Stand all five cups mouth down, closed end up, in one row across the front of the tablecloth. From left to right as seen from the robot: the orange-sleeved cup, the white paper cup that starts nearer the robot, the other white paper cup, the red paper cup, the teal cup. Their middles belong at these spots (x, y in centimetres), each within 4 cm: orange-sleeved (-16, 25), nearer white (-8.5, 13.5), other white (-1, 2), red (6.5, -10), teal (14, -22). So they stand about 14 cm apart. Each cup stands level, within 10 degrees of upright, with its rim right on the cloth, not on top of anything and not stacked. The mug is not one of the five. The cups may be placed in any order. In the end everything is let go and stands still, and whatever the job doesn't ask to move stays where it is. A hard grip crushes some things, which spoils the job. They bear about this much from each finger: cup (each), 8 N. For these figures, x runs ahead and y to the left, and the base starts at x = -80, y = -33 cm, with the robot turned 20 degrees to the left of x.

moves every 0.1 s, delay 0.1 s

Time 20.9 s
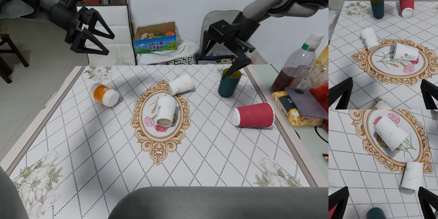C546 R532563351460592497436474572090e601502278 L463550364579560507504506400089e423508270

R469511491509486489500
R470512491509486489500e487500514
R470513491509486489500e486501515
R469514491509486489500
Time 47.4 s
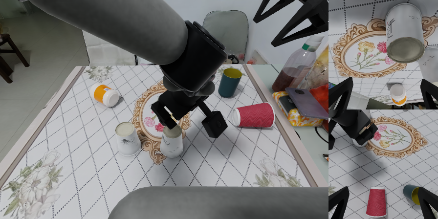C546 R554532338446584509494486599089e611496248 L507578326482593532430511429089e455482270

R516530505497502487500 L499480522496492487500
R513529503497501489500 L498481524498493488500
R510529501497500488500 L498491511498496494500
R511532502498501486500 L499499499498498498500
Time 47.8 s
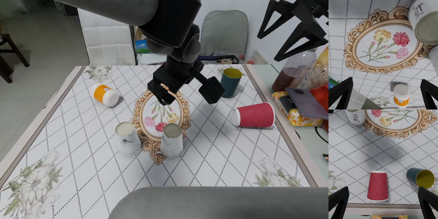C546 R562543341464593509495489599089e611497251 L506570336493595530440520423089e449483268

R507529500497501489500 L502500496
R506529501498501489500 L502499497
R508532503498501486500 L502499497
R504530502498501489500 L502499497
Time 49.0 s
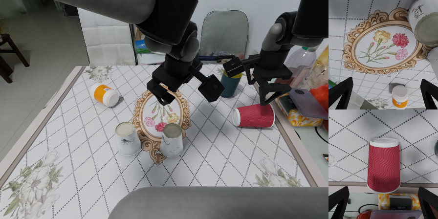C546 R569577342511599502498498600089e607502268 L507570335494596528440519422089e449484268

R502514502500501494500
R501516501499500494500
R499512501499500496500
R500509501500500496500
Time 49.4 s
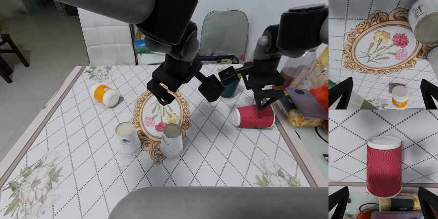C546 R570583342519598501500499600089e605503273 L507570335494596528440519422089e449484268

R501509500500500497500
R500508500500500497500e500506506
R501506501
R499507498499500498500
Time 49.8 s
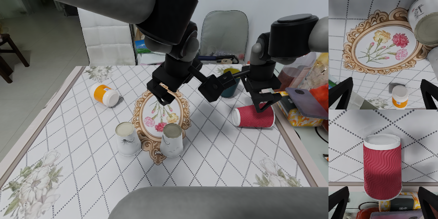C546 R571586342524597501501499600089e604504275 L507570335494596528440519422089e449484268

R497505499
R498505499499500498500
R500504498
R500502499
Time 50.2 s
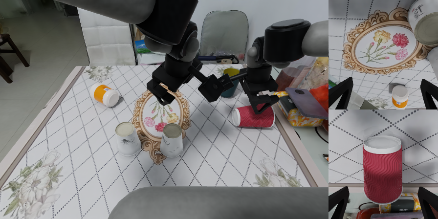C546 R570587342525597501501498600089e603505276 L507570335494596528440519422089e449484268

hold
hold
hold
hold
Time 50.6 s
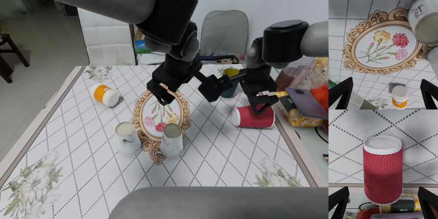C546 R570587342525597501501499600089e603505277 L507570335494596528440519422089e449484268

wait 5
R501508499
R502516498
R503526498500499501500
R504529500
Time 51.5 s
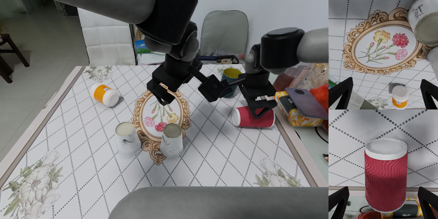C546 R571593341525597500501500600089e604508278 L507570335494596528440519422089e449484268

R505530501
R504530500499499500500
R501518501
R499510501
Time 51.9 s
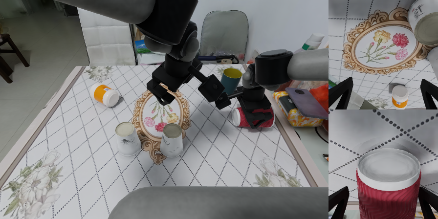C546 R573604340526597498501502600089e605513280 L507570335494596528440519422089e449484268

R499506503
R499504503501499501495
R498501502501499501495
R498498503501499500495
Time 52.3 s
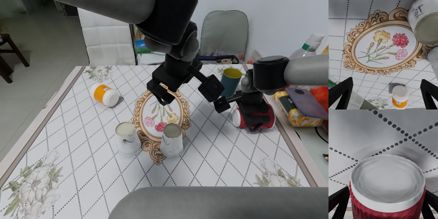C546 R574606341525597498501502600086e605515281 L507570335494596528440519422089e449484268

R498498503501499500495
R499498502501500500495
R500498502501500500495
R499498502501500500495
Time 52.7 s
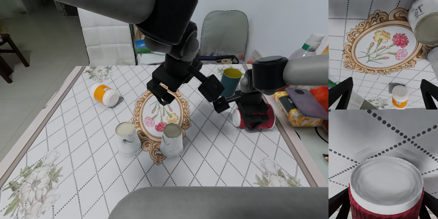C546 R573606341525597498500502600078e604515281 L507570335494596528440519422089e449484268

R499498501501500501495
R500498501501500500495
R500499501500500500495
R499499500500500500495
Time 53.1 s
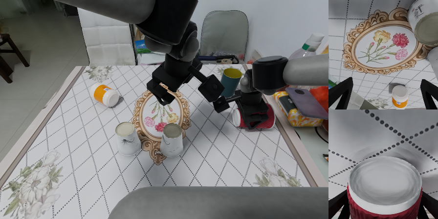C546 R573606341525597499500501600075e604515281 L507570335494596528440519422089e449484268

R500499499500500500509
hold
hold
hold
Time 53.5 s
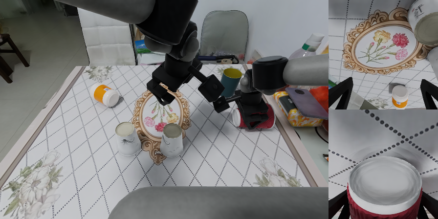C546 R573606341525597499500501600075e604515281 L507570335494596528440519422089e449484268

hold
R500494500
R500488500
R500477500
R501470500
R500478501
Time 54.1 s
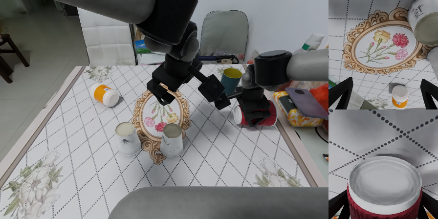C546 R573600341526597500500501600075e604512280 L507570335494596528440519422089e449484268

R500490502
hold
hold
R500500498
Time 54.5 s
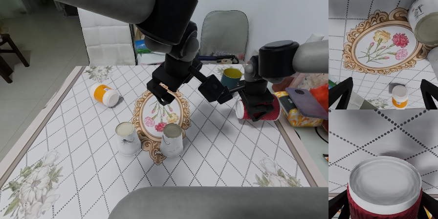C546 R573597342526597501500499600075e604510278 L507570335494596528440519422089e449484268

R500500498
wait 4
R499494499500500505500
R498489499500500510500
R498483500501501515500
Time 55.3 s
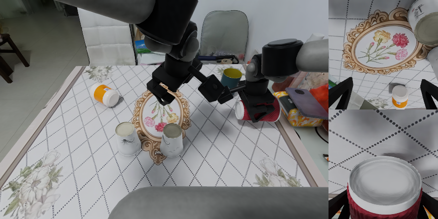C546 R572596341521598499499501600074e606510276 L507570335494596528440519422089e449484268

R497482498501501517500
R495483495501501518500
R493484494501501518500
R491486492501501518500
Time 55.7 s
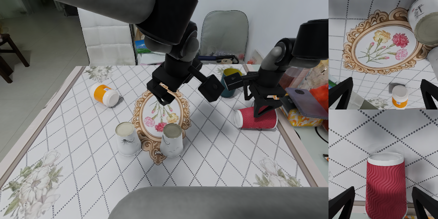C546 R569589339496600499499501600074e611508267 L507570335494596528440519422089e449484268

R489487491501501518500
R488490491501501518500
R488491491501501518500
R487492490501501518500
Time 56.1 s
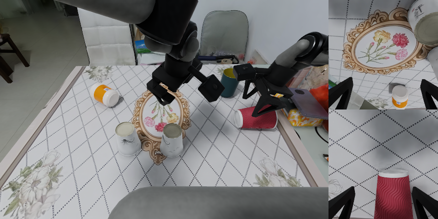C546 R564584335469595498499501600074e614507259 L507570335494596528440519422089e449484268

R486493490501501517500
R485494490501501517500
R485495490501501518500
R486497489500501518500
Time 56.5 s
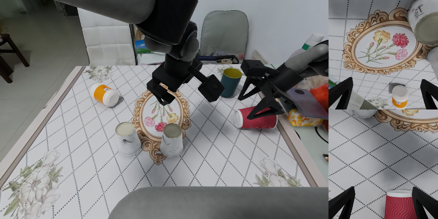C546 R557581331446584499499500600074e616507253 L507570335494596528440519422089e449484268

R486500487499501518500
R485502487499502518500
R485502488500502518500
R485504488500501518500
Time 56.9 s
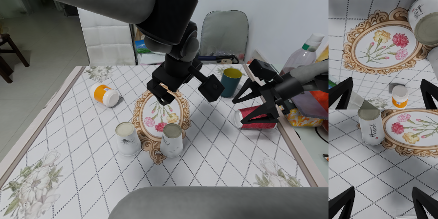C546 R550580326426567499499500600074e617508250 L507570335494596528440519422089e449484268

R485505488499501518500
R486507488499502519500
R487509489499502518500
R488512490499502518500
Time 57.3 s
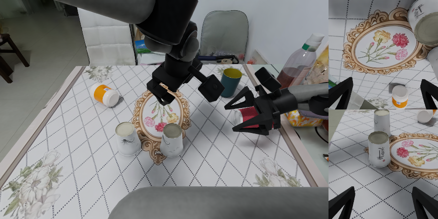C546 R543581320409542499499500600074e618514252 L507570335494596528440519422089e449484268

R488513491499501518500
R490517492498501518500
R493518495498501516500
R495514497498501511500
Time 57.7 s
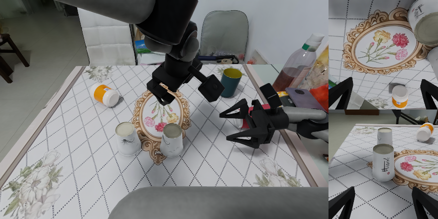C546 R540585317402521500500500600074e620521256 L507570335494596528440519422089e449484268

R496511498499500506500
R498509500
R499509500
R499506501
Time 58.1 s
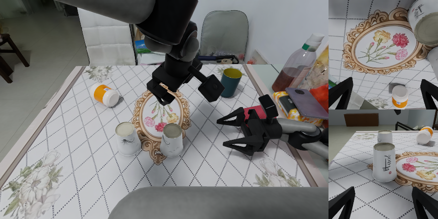C546 R539591317401513501501502600074e620528260 L507570335494596528440519422089e449484268

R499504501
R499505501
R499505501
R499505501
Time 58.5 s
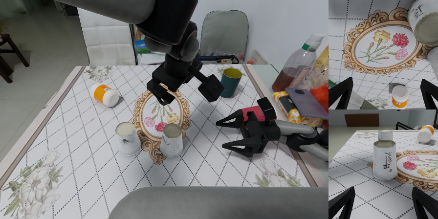C546 R539593317401513500500502600074e620529261 L507570335494596528440519422089e449484268

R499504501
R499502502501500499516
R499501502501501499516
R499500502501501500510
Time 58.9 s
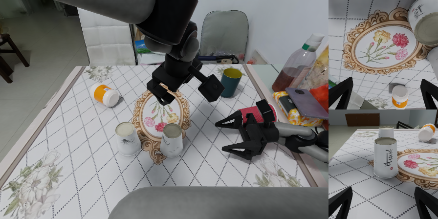C546 R539594316401513500500502600088e620530261 L507570335494596528440519422089e449484268

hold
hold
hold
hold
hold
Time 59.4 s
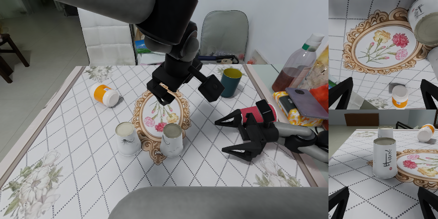C546 R539594317401513500500501600089e620530261 L507570335494596528440519422089e449484268

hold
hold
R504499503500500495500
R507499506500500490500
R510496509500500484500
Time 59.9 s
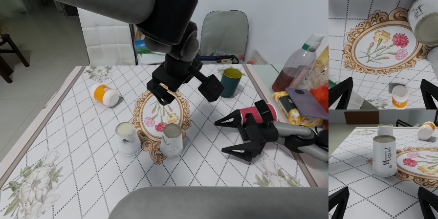C546 R540594317401517500500501600089e620529261 L507570335494596528440519422089e449484268

R512494510501499482500
R514493510502499481500
R514494510501499481500
R513492510501500481500
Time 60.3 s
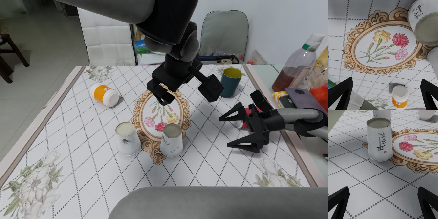C546 R544594321409541499499501600089e619520258 L507570335494596528440519422089e449484268

R513491510501499481500
R513491509501499481500
R513491509501499481500
R512491508501499481500
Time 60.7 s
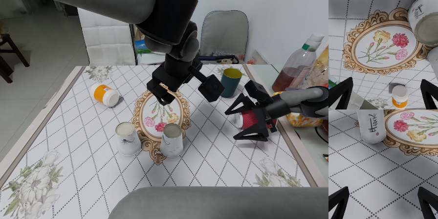C546 R550592325423564500500500600089e618513255 L507570335494596528440519422089e449484268

R512491508501498481500
R511490508500498482500
R509490508500498482500
R510491508500498482500
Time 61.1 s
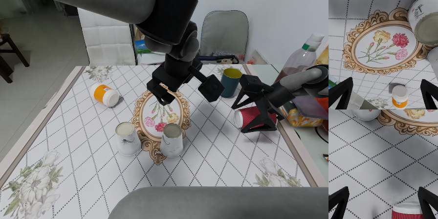C546 R556590330446584500499499600089e616509255 L507570335494596528440519422089e449484268

R510491508500498482500
R510491508500499481500
R509491507501499481500
R509491507501498482500
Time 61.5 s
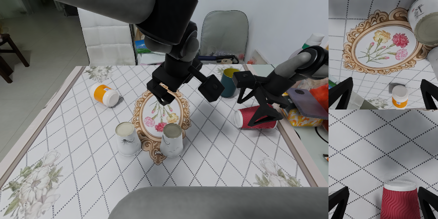C546 R562587334470596501498499600089e614507259 L507570335494596528440519422089e449484268

R510493507500498482500
R511496506499499482500
R512497506499500482500
R507497503499500489500
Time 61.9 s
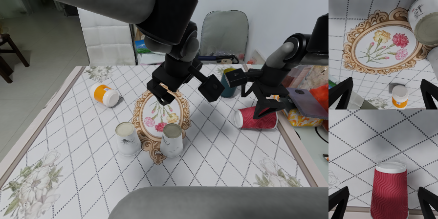C546 R567585338496600501495498600089e611505264 L507570335494596528440519422089e449484268

R506499502499500490500
R509500502499500488500
R508501502499500489500
R504499501499500493500
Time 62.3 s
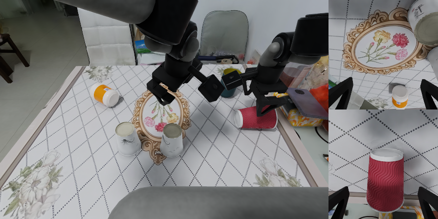C546 R569585340510600502494499600089e608505268 L507570335494596528440519422089e449484268

R504501499499500494500
R505504498499501493500
R504505498498501493500
R504504498498500493500
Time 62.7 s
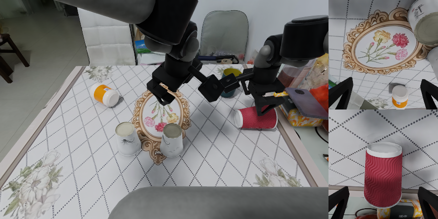C546 R570587340518598502494499600089e606504271 L507570335494596528440519422089e449484268

R504503499499500493500
R504503498499501494500
R502501498499501497500
R502499497
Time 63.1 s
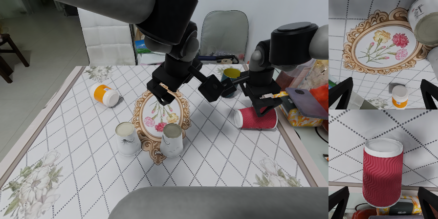C546 R571588341525597502493500600089e605505274 L507570335494596528440519422089e449484268

R503499497
R502499497
R502499497
R502500497
R501499498
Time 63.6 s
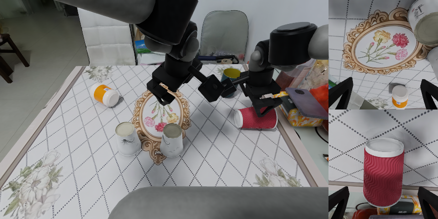C546 R571588341525597501494500600089e604504274 L507570335494596528440519422089e449484268

hold
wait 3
R502512499
R504525499
R506536499
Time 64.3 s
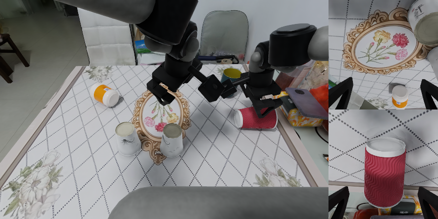C546 R572591340525597501495501600089e605506275 L507570335494596528440519422089e449484268

R506537500501501500500
R504532501
R501518501
R500510501
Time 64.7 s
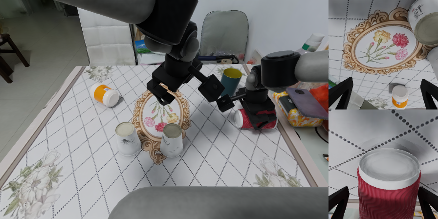C546 R574603339525597500496501600089e605511278 L507570335494596528440519422089e449484268

R500506504
R500505503501499500495
R500502502501499501495
R499500502501499501495
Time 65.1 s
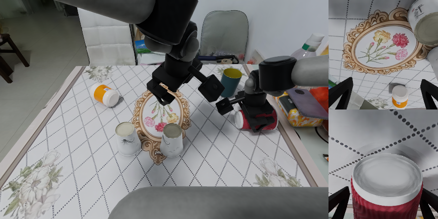C546 R575605339526597500496501600086e605513279 L507570335494596528440519422089e449484268

R498501502501499500495
R498500502501499500495
R499500502500499501495
R500500501500500501495
